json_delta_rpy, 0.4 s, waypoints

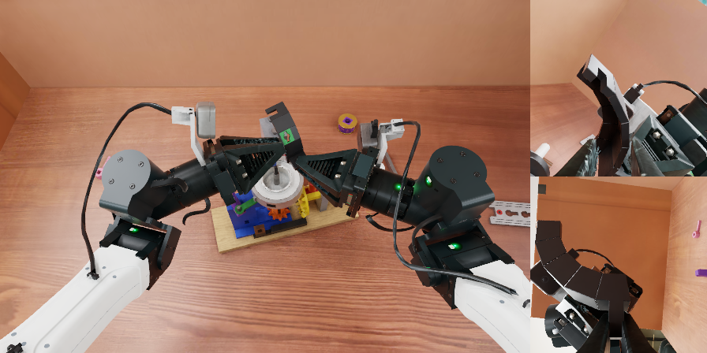R 318 -8 321, 38 92 -2, 6 -5 -100, 7. L 332 39 343, 42 -90 12, -76 -28 59, 20. Camera 54 8 754, 49 8 -87, 5 -100 -6

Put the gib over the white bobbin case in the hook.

{"right": {"position": {"x": -0.9, "y": 0.2, "z": -21.9}, "rotation": {"roll": -14.6, "pitch": -12.9, "yaw": -6.2}, "grip": 0.00}, "left": {"position": {"x": -36.9, "y": 76.8, "z": 17.7}, "rotation": {"roll": -0.6, "pitch": -0.6, "yaw": 0.0}, "grip": 0.23}}
